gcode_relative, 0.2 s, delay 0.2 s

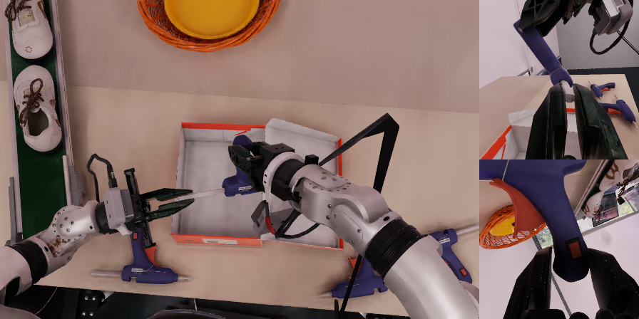R 334 1 281, 49 63 -60, -43 77 47, 28. L 265 74 232, 35 -93 14, -92 -37 -13, 6. Camera 78 -32 1002, 32 5 -95, 14 -99 0

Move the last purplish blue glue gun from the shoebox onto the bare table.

T1 G91 G1 X1.0 Y-1.1 Z0.0 A-0.1 B0.0 C-0.1 S0.0
T2 G91 G1 X2.4 Y-4.7 Z-1.1 A0.0 B0.0 C0.0 S0.0
